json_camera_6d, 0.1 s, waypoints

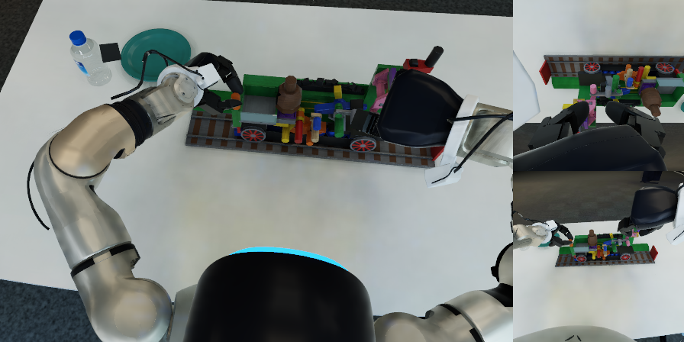R 186 -65 521, 6 -3 100, -99 -9 6, 21, tips -15 65 132, -15 94 129, -51 38 63. L -37 -134 674, 70 37 61, 10 -90 43, 16, tips 3 68 125, 4 90 130, 43 37 57. Camera 699, 0 -44 -90
{"right": {"position": [0.186, -0.065, 0.521], "rotation": [-0.089, 0.995, 0.040, -0.994, -0.091, 0.060], "gripper": 0.021, "thumb": [-0.015, 0.065, 0.132], "index": [-0.015, 0.094, 0.129], "middle": [-0.051, 0.038, 0.063]}, "left": {"position": [-0.037, -0.134, 0.674], "rotation": [-0.708, 0.240, 0.664, 0.098, -0.898, 0.429], "gripper": 0.016, "thumb": [0.003, 0.068, 0.125], "index": [0.004, 0.090, 0.130], "middle": [0.043, 0.037, 0.057]}}

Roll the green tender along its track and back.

{"right": {"position": [0.186, -0.065, 0.521], "rotation": [-0.086, 0.995, 0.043, -0.994, -0.088, 0.062], "gripper": 0.028, "thumb": [-0.015, 0.065, 0.131], "index": [-0.015, 0.093, 0.129], "middle": [-0.051, 0.038, 0.063]}, "left": {"position": [-0.001, -0.132, 0.668], "rotation": [-0.701, 0.234, 0.674, 0.110, -0.898, 0.426], "gripper": 0.000, "thumb": [0.003, 0.068, 0.125], "index": [0.004, 0.091, 0.130], "middle": [0.043, 0.037, 0.057]}}
